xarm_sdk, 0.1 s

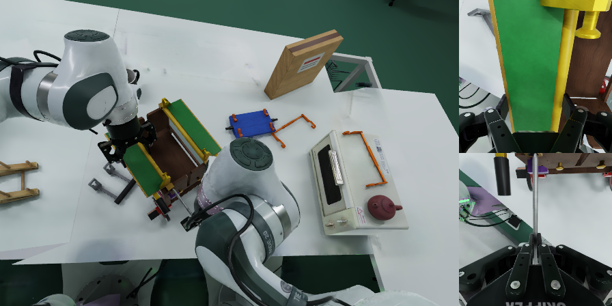R 254 -27 224, -14 17 -97, 60 -77 -22, 7. L 427 151 224, -25 -12 -96, 61 -79 -6, 72. Camera 150 11 868, 43 -18 -89, -2 -98 19
right.set_servo_cartesian([254.2, -27.5, 224.3, -167.1, 0.2, 38.2])
right.set_gripper_position(68)
left.set_servo_cartesian([427.1, 150.7, 224.1, -176.5, 15.5, 38.5])
left.set_gripper_position(701)

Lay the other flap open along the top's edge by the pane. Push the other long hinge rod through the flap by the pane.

right.set_servo_cartesian([264.2, -16.8, 221.4, -166.8, 0.3, 38.1])
right.set_gripper_position(1)
left.set_servo_cartesian([427.5, 150.0, 223.7, -176.7, 15.6, 38.6])
left.set_gripper_position(308)
